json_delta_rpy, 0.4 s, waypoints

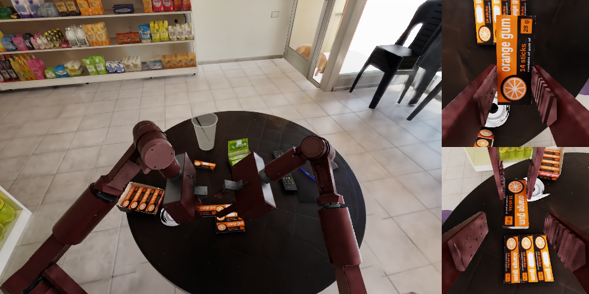R 587 6 129, -4 70 -71, 100 5 0, 57. L 584 72 107, 0 -27 -96, -100 -6 2, 31. Base. Camera 255 0 658, 74 0 -68, 0 -100 -1

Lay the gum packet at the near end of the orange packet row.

{"right": {"position": {"x": -0.6, "y": 22.2, "z": -21.6}, "rotation": {"roll": 0.0, "pitch": 0.5, "yaw": -0.1}, "grip": 0.56}, "left": {"rotation": {"roll": -0.1, "pitch": 0.0, "yaw": 0.0}, "grip": 0.28}}
